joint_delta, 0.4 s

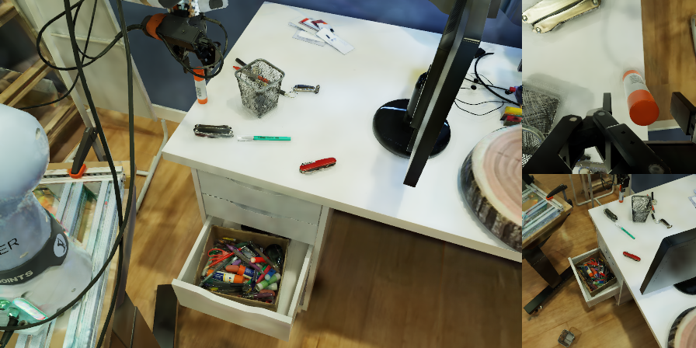R joints 76 30 -9 -119 6 149 5, 231 534 103, 2 -1 -100, -87 50 -3, 59. Camera 336 -319 749, 4 62 -78, 100 -6 0

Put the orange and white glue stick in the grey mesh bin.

R482522517516516509482460
